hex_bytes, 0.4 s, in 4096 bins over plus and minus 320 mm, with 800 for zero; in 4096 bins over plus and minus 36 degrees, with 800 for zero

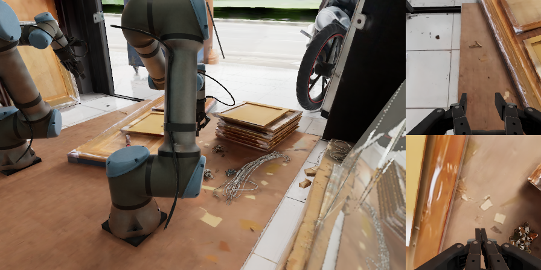R -28 514 1174, 0 100 -1, 100 0 1, 4. L -641 293 1414, 22 90 36, 85 0 -52, 49. Camera 575, 0 41 91, 100 0 0

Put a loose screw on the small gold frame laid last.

801800779800800800FF08008008008008008006F0
